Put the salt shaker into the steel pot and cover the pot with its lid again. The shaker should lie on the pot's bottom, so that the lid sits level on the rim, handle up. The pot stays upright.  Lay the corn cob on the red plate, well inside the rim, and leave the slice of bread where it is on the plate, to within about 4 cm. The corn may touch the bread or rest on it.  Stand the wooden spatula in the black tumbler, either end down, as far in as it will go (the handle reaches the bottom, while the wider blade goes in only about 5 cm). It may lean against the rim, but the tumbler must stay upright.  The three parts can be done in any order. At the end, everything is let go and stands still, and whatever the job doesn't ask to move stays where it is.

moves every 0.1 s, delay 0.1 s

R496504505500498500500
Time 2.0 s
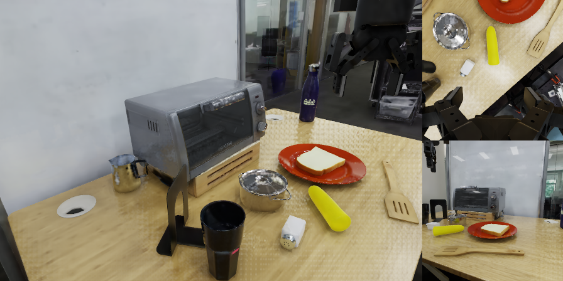C524 R568530358501600500600499499085

R486515519500494500500
R472533536500487500500
R459552548500481500500
R448568550499477500500
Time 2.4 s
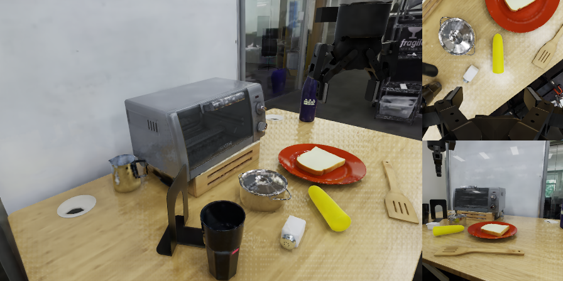C524 R561537367500600501600500509085

R443579545499475500500
R442585535499475500500
R448582523500477500500
R459569512499482500500
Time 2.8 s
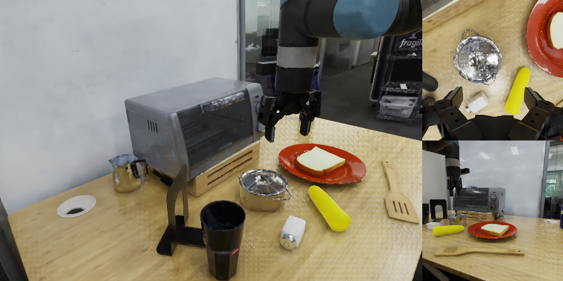C524 R540564383500600501592500539085

R475546504499488500500
R489523499499495499500
R498508497
R501504497
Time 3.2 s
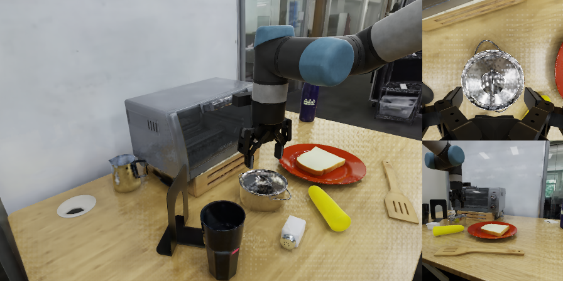C524 R531578386500600501586500551085

R501503498
R501503498
R501503498
R501502498
hold
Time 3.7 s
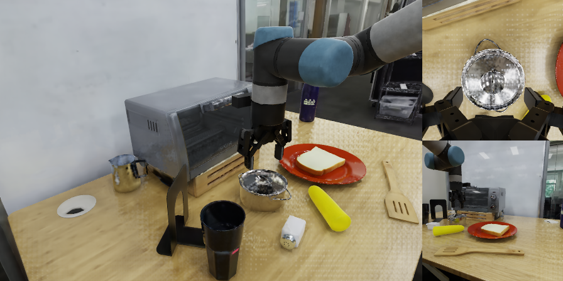C524 R531579385500600501586500551085

hold
hold
hold
R500503500500494500460
R500506500500488500460
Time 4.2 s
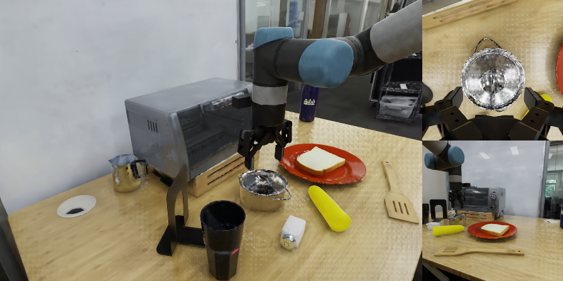C524 R531579385500600500586500551085

R500509500500483500461
R500509500500483500476
R500510500500489500492
R499511500500496500500
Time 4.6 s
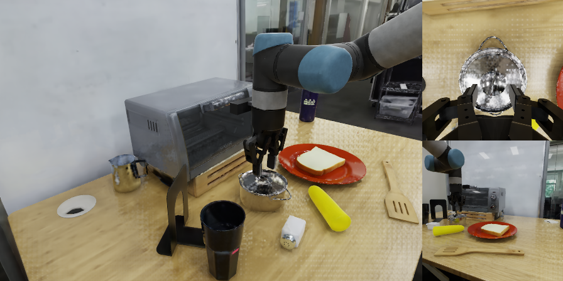C524 R531582385500600500575500567045

R499510500500500500475
R499508500500500501475
R500505501500500501475
R500504501500500500490
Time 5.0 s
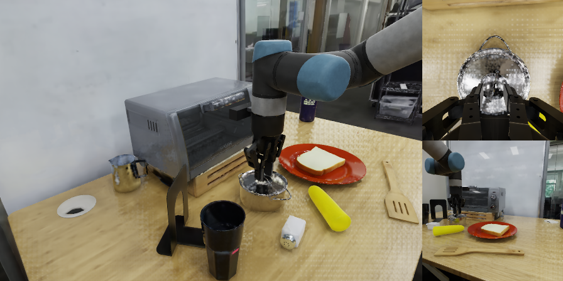C524 R531585385500600500573500568025

R500501501500500500480
R500500501501500500480
R500499501501501500481
hold
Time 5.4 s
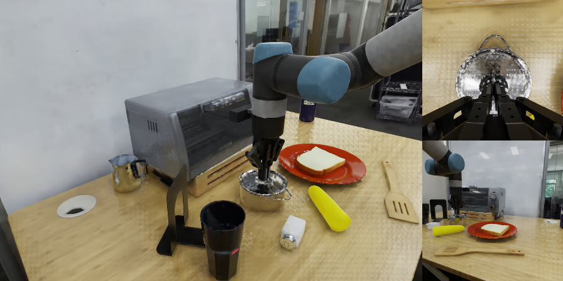C524 R531586385500600500573500568004

R500498501
R499498501
R499493501
R500487501
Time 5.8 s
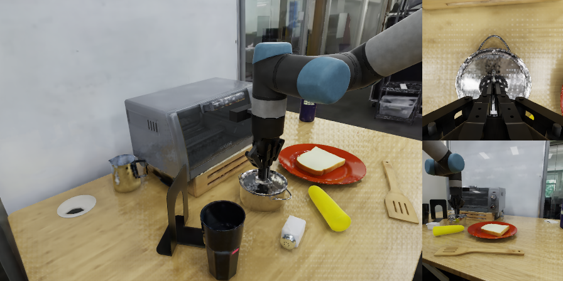C524 R531586385500600500574500568004

R502474496500508500497
R504465492500516500497
R504473493500514500497
R502488497500506501497
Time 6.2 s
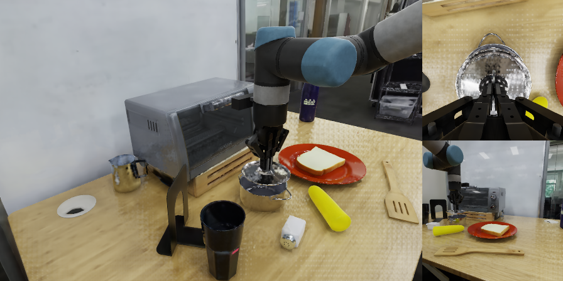C524 R532577383501600500581500559004

hold
hold
hold
hold
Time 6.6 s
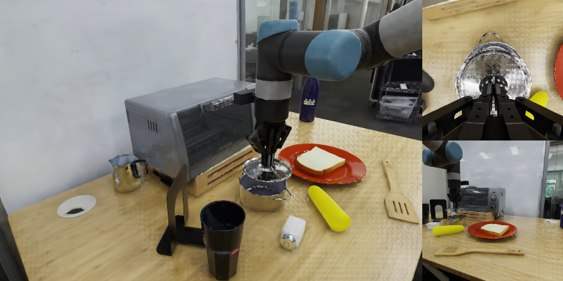C524 R532576383500600500582500557004

R504499493501502500497
R514498473500508500497
R529499447500515500497
R541504423500522500497
R548514411500525500497
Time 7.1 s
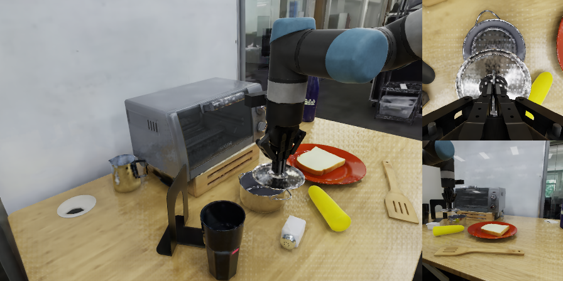C524 R539575370500600500589500546004

R550523408500527500497
R546530417500525500497
R537530433500520500497
R523523458500513500497
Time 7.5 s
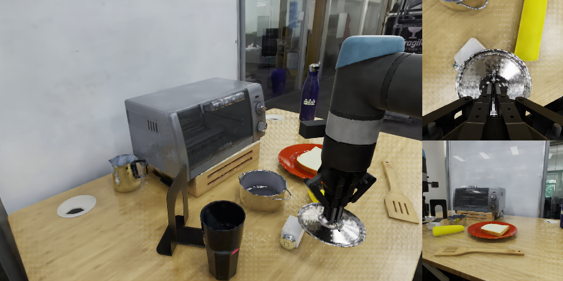C524 R557584339500600501599500516004

R511511481500506499497
R503503495
R500501499
hold
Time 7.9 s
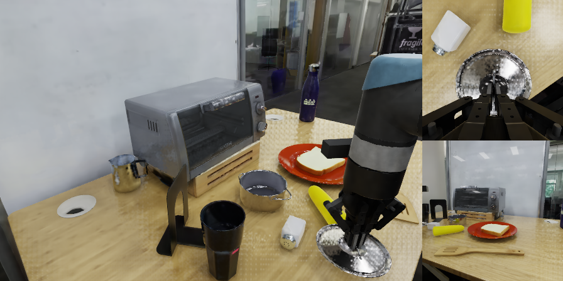C524 R561588332500600501600500508004

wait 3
R500506499
R500512499
R500517500
R500517500
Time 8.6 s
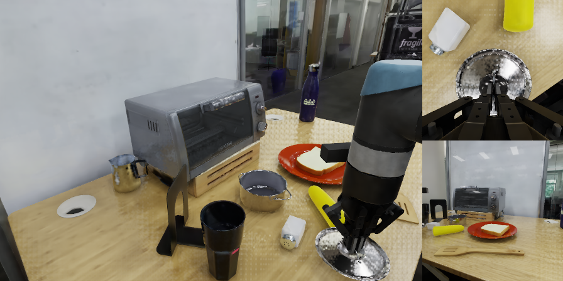C524 R561590332500600501600500508004

R501517500
R501517500
R500513500
R500509500
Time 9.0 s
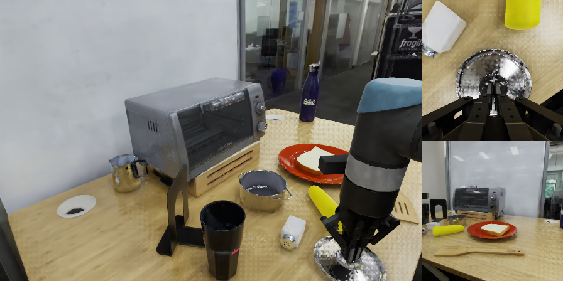C524 R561596332500600501600499508004

R500507500
R501506500
R500504500
R500501500500500500527
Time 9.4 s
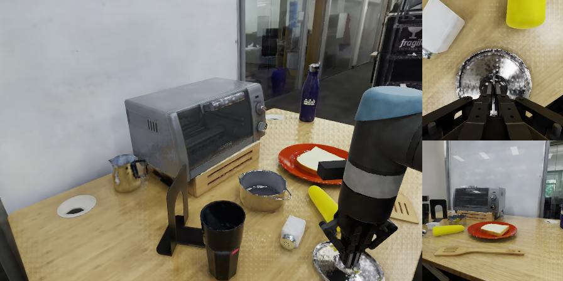C524 R561598332500600501600499508004

R500501500500500500527
R501500500500500500527
R500500500500500500515
R500495500500500500534
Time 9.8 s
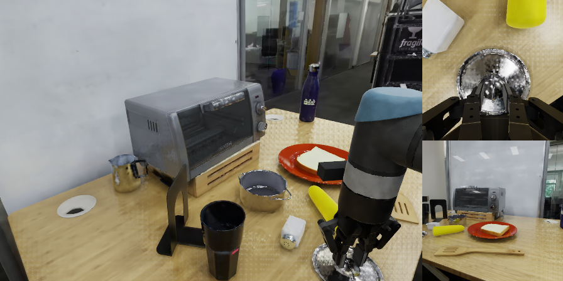C524 R561599332501600501600499508029

R500492500500500500532
R495483506500508501531
R490477511500516501519
R481470520500522500505
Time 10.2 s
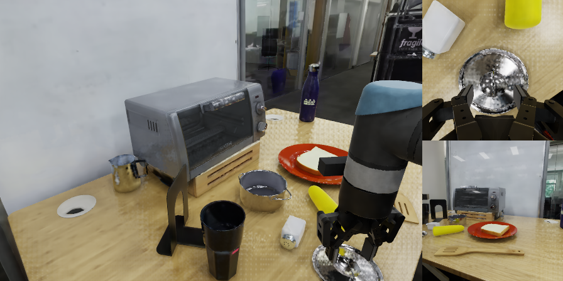C524 R560595332500600500600500503059

R476469524500522500500
R482479518500514500500
R493491508500506500500
hold
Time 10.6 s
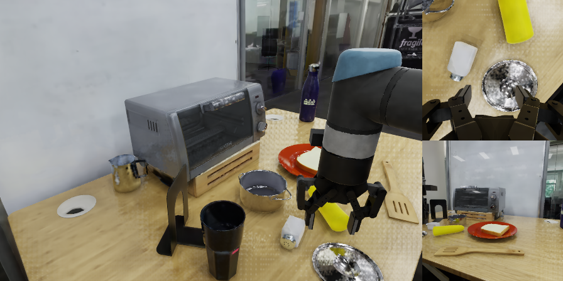C524 R554586339500600500598500480062

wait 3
R497499503500503500500
R490500510500509500500
R482502519500517500500
R475505525500523500500
